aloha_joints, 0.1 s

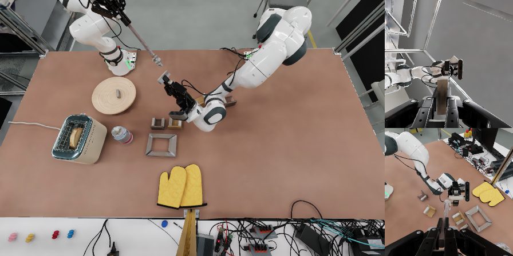R joints 46 -50 -3 -136 10 126 -18, 297 -206 573, 34 57 -75, 86 -51 0, 8. L joints -21 55 -25 -86 -110 73 48, 410 -95 407, -34 -58 74, 37 64 67, 17. Camera 828 28 931, -35 -1 -94, 0 100 -1
[-0.374, 0.962, -0.434, -1.503, -1.928, 1.266, 0.839, 0.19, 0.800, -0.875, -0.057, -2.366, 0.168, 2.192, -0.318, 0.09]

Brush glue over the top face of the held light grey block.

[-0.374, 0.969, -0.436, -1.499, -1.928, 1.257, 0.838, 0.00, 0.950, -0.789, -0.301, -2.267, 0.311, 2.089, -0.528, 0.00]
